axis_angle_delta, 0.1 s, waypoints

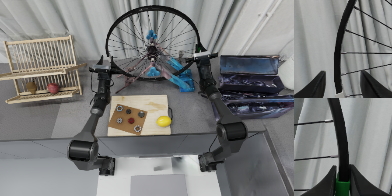R 518 -240 341, 97 6 24, 1 -98 21, 14. L 464 244 328, 97 -6 24, -3 -99 -15, 42. Camera -125 47 904, 51 0 -86, -3 -100 -2

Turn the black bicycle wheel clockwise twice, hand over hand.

right position: 0.3 -0.6 -4.5; rotation: 1.00 -0.02 0.03 10.9; gripper: 0.0
left position: 0.7 0.1 -5.1; rotation: -0.99 0.03 -0.11 12.3; gripper: 4.2
